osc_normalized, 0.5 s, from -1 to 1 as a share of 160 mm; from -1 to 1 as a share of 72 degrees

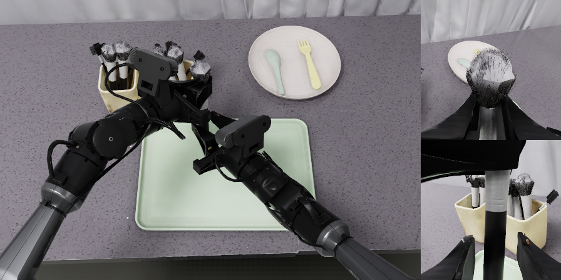R 407 15 178, 76 62 -17, 59 -78 -20, 36. L 441 24 243, 68 -63 -37, -57 -78 26, 18. Camera 8 -2 857, 47 1 -88, 1 -100 -1

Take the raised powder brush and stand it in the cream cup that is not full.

[-0.124, -0.117, 0.044, 0.002, 0.002, -0.001, 0.28, 0.000, 0.102, 0.080, 0.013, -0.012, -0.016, 1.00]
